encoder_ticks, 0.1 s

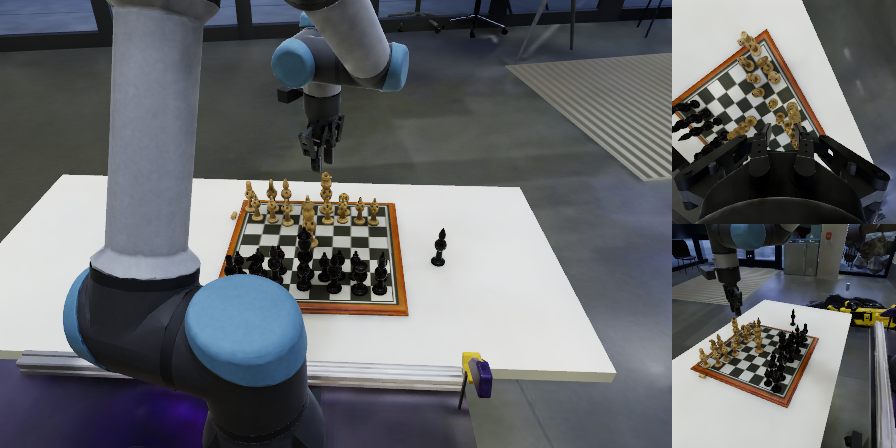R joints -197 -65 101 -125 -90 -75, 605 -49 160, -2 1 -100, 84 -54 -2, 38. Camera -351 -99 685, 81 2 -59, 2 -100 -1
-199,1309,3200,622,1026,1194,38

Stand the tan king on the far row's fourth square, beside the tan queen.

-202,1217,3311,594,1026,1191,38
